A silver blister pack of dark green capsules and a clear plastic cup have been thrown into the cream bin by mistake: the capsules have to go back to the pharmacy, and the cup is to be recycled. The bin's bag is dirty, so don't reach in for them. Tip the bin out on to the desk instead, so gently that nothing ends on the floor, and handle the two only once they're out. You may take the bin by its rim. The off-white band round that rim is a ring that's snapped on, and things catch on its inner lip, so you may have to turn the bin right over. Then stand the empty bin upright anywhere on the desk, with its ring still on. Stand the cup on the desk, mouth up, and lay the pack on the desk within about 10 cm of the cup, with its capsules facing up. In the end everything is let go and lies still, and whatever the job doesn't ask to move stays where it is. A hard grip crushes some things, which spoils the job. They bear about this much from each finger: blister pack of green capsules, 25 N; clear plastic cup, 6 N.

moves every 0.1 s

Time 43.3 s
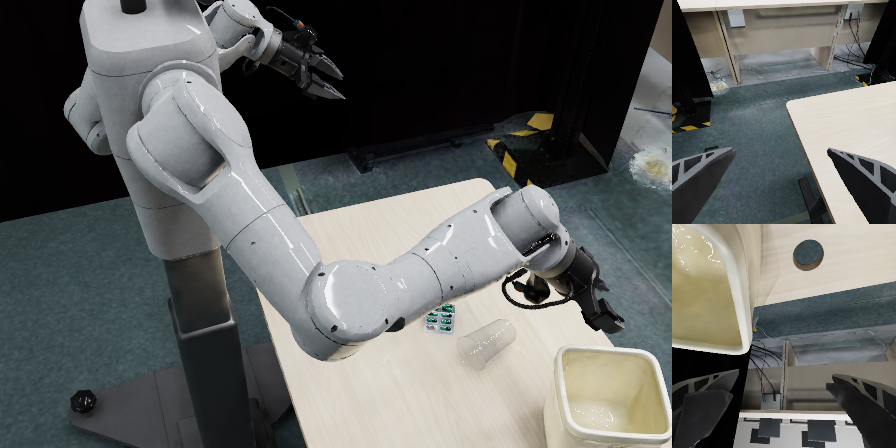C542 R612717443569572502494503600079e503664395 L505705583582556503503500400079e390693539

R476524538494478507500e506486496
R467530535494477509500e506484496
R459535529494478511500e505483495
R454538519494479512500e504484494
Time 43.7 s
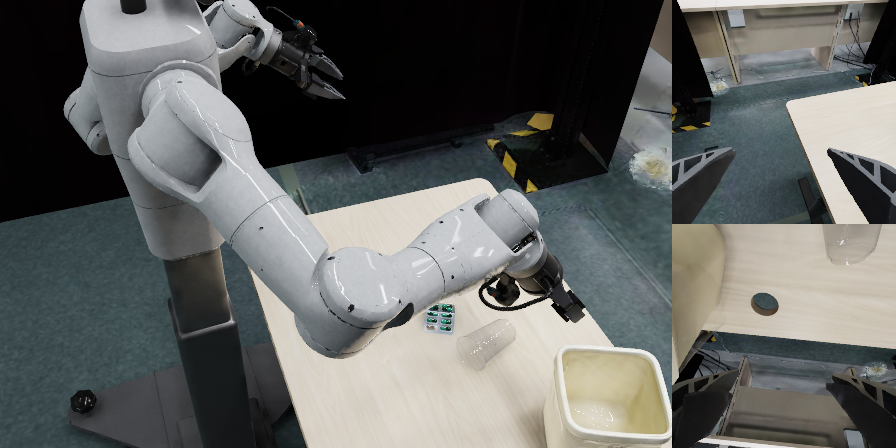C542 R598730457555582518461506592079e505658393 L505705583582556503503500400079e390693539

R450539510494481513500e503485494
R450537500494484514500e502485494
R452532495495486514500e501487495
R459525492495490512500e501489495
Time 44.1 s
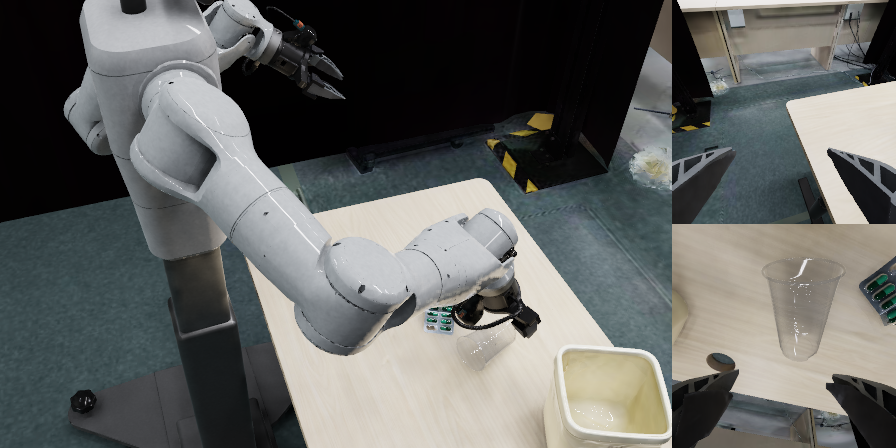C542 R577745458533592522441502581079e506652391 L505705583582556503503500400079e390693539

R468519491496493509500e500492497
R480511495498496505500e500495498
R493505496e500498499
R498501499
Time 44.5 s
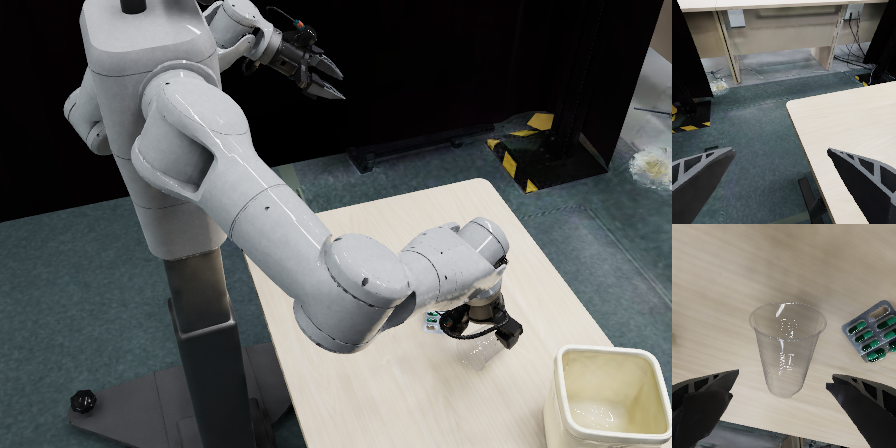C542 R570749456526594521437500578079e506650390 L505705583582556503503500400079e390693539

hold
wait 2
R500506500
R500512500
R499522500
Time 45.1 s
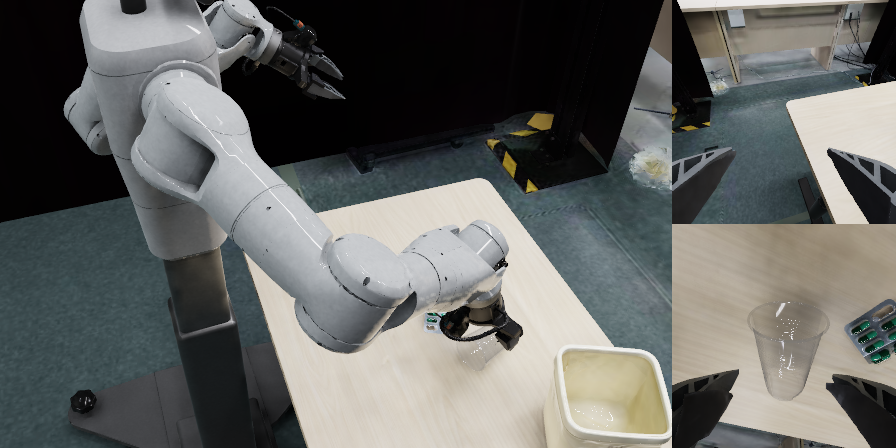C542 R571751457527594521437501578079e507652391 L505705583582556503503500400079e390693539

R498529500500500502500
R497529501
R499525500
R499518500
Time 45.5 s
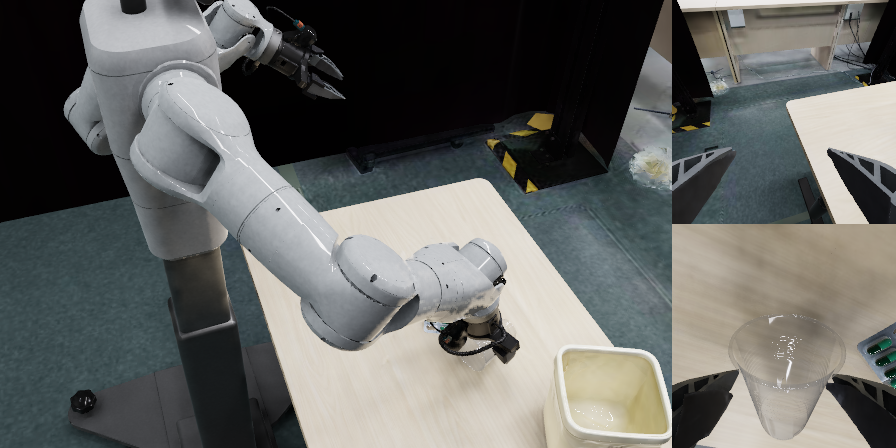C542 R571760457526594522437499578079e508655394 L505705583582556503503500400079e390693539

R499513500
R499507500499499500480
R499504500500499500480
R499502500500500500489
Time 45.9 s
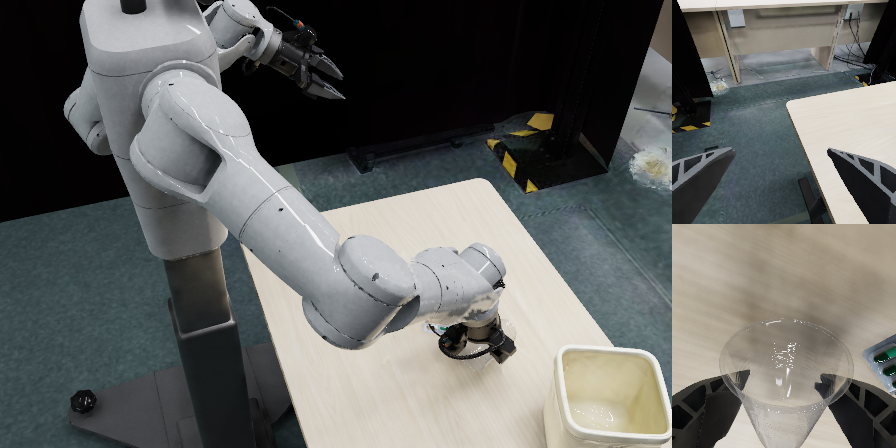C542 R571763457526594522437500577060e509657396 L505705583582556503503500400079e390693539

R499502499
R498502499
R498502500
R498494500
